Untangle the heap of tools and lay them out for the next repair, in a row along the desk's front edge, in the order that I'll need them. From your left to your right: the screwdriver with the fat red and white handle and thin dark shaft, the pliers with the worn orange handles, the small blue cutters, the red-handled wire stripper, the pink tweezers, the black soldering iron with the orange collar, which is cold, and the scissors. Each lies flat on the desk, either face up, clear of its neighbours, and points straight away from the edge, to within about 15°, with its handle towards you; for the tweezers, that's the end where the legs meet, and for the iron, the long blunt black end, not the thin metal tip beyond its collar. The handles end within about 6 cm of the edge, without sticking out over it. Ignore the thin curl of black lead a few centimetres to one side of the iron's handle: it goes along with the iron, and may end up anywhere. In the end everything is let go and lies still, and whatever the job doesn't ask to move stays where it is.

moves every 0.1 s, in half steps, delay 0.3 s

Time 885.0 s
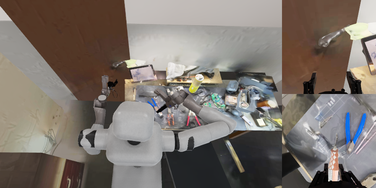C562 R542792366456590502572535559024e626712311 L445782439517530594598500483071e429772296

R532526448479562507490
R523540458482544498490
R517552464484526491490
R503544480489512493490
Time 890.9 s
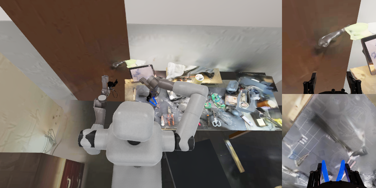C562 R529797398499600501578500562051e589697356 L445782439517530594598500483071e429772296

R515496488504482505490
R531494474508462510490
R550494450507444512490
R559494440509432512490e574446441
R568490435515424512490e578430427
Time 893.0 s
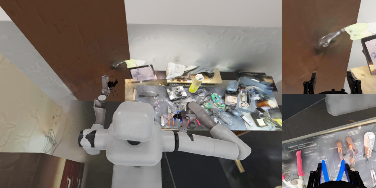C562 R582795351494599509401493512051e629707285 L445782439517530594598500483071e429772296

R505544492494496496490
R502522495499500498514
R501508496498500501513
R500502500500500500511
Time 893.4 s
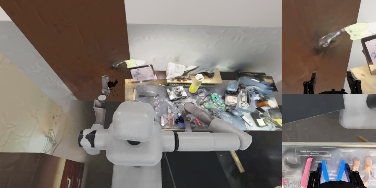C562 R586805348501600499400501500051e630702294 L445782439517530594598500483071e429772296

hold
hold
hold
hold
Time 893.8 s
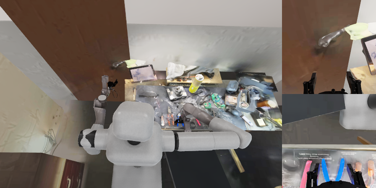C562 R586807347501600498400501500063e630702294 L445782439517530594598500483071e429772296

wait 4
R497468503503500503500
R496436506506500504500
R463426543514496510487
R432432578521490516487
R416456596518486515479
R413480600516488514485
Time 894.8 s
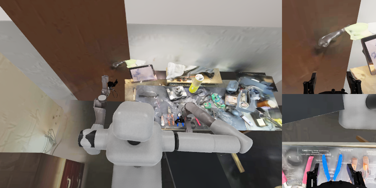C562 R583798350498600502400498499059e630702294 L445782439517530594598500483071e429772296

R413492600501486502479e464466653
R415496595488486491485e434468677
R404496599486484490491
R409496601487484488500
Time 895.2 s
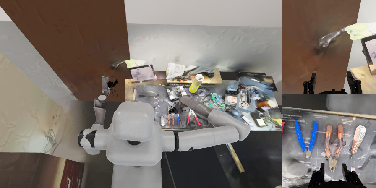C562 R566792369489599510401490491033e625697313 L445782439517530594598500483071e429772296

R425494587491488486500
R438496569491490486500
R467498538495494491500
R488500515
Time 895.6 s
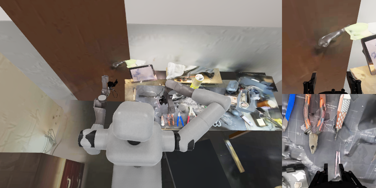C562 R548791388497600499402497482025e609691341 L445782439517530594598500483071e429772296

hold
hold
hold
hold
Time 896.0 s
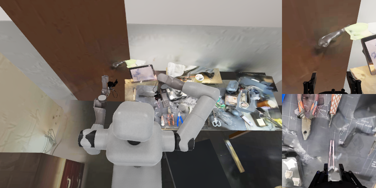C562 R544791393501600497402500479024e599692350 L445782439517530594598500483071e429772296

R500532500
R499562498
R500570494
R500564494
R499548496
R499536496
R499520498
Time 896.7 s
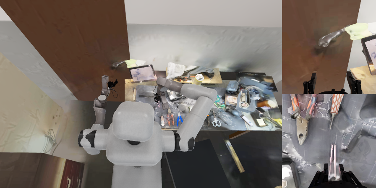C562 R545803393501600497402500479024e598697351 L445782439517530594598500483071e429772296

R499512498
R498504501500500500476
R500502500500500500475
R500500500500500500487
